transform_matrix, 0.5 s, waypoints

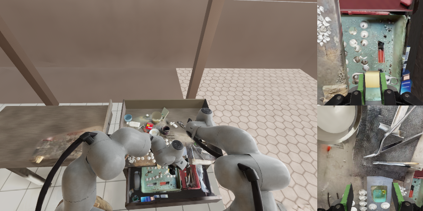R 554 -266 137, 0 0 -100, -98 -21 0, 62. L 350 -86 37, -4 3 -100, -99 -16 3, 24. Camera -46 10 1099, 70 2 -71, 7 -100 3
right matrix: 0.214 -0.977 -0.002 0.554 -0.977 -0.214 -0.001 -0.266 0.001 0.002 -1.000 0.137; gripper: 0.062
left matrix: 0.163 -0.986 -0.036 0.350 -0.986 -0.164 0.026 -0.086 -0.031 0.031 -0.999 0.037; gripper: 0.024

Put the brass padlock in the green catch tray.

right matrix: 0.219 -0.976 -0.005 0.553 -0.976 -0.219 -0.006 -0.265 0.005 0.006 -1.000 0.138
left matrix: 0.202 -0.979 0.005 0.323 -0.979 -0.202 0.000 -0.119 0.001 -0.005 -1.000 -0.013; gripper: 0.000
